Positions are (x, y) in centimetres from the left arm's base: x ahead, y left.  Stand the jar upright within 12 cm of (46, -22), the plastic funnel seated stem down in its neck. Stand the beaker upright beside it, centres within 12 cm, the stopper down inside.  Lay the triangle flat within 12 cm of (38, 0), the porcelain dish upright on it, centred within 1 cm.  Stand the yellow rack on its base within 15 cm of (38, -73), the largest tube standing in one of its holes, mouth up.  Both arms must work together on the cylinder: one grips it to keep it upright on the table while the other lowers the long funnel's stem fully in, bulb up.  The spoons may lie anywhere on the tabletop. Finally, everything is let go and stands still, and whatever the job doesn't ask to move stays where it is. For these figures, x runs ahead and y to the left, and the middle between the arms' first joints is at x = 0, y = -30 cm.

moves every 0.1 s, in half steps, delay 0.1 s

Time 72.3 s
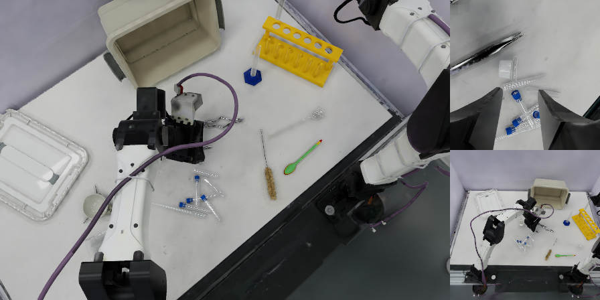C576 R532634385414519547452500412016 L480682291543587524589463473038

R502514501
R505528504500502500490
R505538504 L498522506
R505546504 L497544513503500503500
R501542506 L497548510
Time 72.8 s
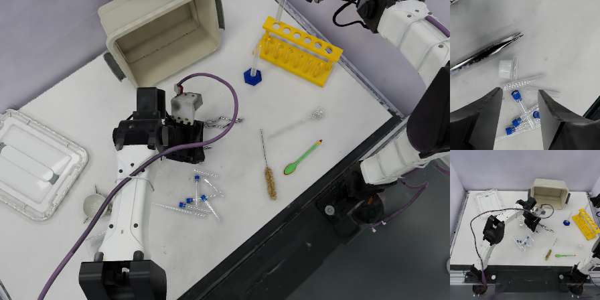C576 R532637385414519547452499412016 L480682291543587524589463473038

R499538507 L496546502499500502500
R499548507506500502490 L497532497
R501562506509500502490 L497520500
R500578503506500502490 L496516499
